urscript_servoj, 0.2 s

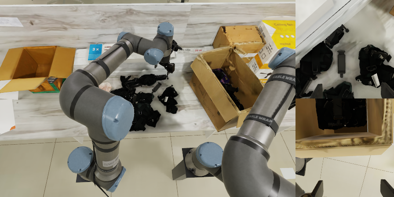R joints -130 -70 -102 -104 90 -54, 154 -604 340, -9 6 -99, 23 -97 -8, 88. L joints -118 -109 -85 -72 89 11, 499 -114 211, 5 -4 -100, -63 -78 0, 88. Camera -150 11 1007, 50 -3 -87, -4 -100 2
servoj([-2.2765, -1.2210, -1.7844, -1.8136, 1.5667, -0.9388]) # right
rq_move(0) # right
servoj([-2.0545, -1.8952, -1.4906, -1.2620, 1.5616, 0.1903]) # left
rq_move(0) # left

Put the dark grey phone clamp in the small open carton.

servoj([-2.0205, -1.9845, -1.6717, -1.0490, 1.5727, 0.2247]) # left
